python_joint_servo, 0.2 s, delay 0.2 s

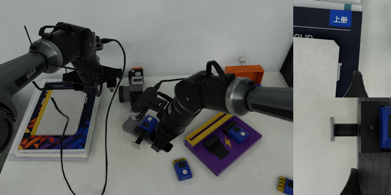R joints 40 117 -83 5 41 -21, 353 10 60, 21 26 -94, 84 -55 3, 62. L joints -17 118 -99 6 54 -23, 481 178 107, 34 -1 -94, 5 -100 3, 57. Camera 6 29 581, 67 3 -74, 0 -100 -4
right.servo_j([0.699, 2.043, -1.454, 0.086, 0.711, -0.366])
right.gripper.move(0.062)
left.servo_j([-0.299, 2.060, -1.726, 0.113, 0.947, -0.400])
left.gripper.move(0.057)

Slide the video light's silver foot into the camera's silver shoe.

right.servo_j([0.660, 1.820, -1.171, -0.091, 0.504, -0.492])
right.gripper.move(0.046)
left.servo_j([-0.249, 1.917, -1.549, -0.175, 0.952, 0.018])
left.gripper.move(0.049)
